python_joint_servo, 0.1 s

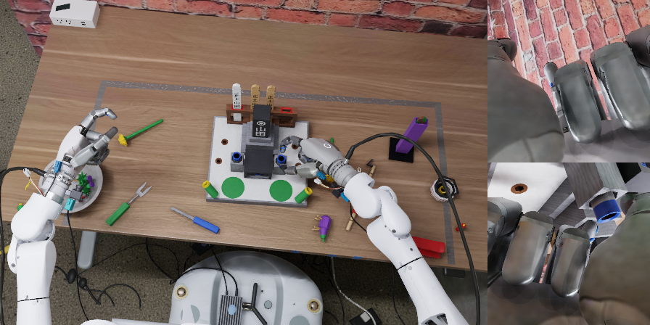R joints -50 -47 -25 -106 -12 -2 20, 529 -64 105, -2 72 -70, -100 -1 2, 34, tips -26 -142 240, -22 -183 240, -2 -142 143, 18 -144 136, 36 -150 126. L joints 82 27 -29 -115 -40 7 -30, 482 332 321, 37 -91 17, 89 29 -35, 34, tips -48 141 232, -46 183 232, -14 143 136, 7 145 130, 26 151 122. Camera -9 -10 1352, 38 4 -92, 10 -100 0
right.servo_j([-0.868, -0.826, -0.440, -1.858, -0.211, -0.041, 0.357])
right.gripper.move(0.034)
right.move_thumb(-0.026, -0.142, 0.240)
right.move_index(-0.022, -0.183, 0.240)
right.move_middle(-0.002, -0.142, 0.143)
right.move_ring(0.018, -0.144, 0.136)
right.move_little(0.036, -0.150, 0.126)
left.servo_j([1.431, 0.470, -0.508, -2.004, -0.694, 0.117, -0.521])
left.gripper.move(0.034)
left.move_thumb(-0.048, 0.141, 0.232)
left.move_index(-0.046, 0.183, 0.232)
left.move_middle(-0.014, 0.143, 0.136)
left.move_ring(0.007, 0.145, 0.130)
left.move_little(0.026, 0.151, 0.122)

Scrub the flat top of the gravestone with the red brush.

right.servo_j([-0.881, -0.862, -0.397, -1.896, -0.176, -0.054, 0.383])
right.gripper.move(0.036)
left.gripper.move(0.036)
left.move_thumb(-0.047, 0.142, 0.232)
left.move_index(-0.046, 0.182, 0.232)
left.move_little(0.026, 0.152, 0.122)
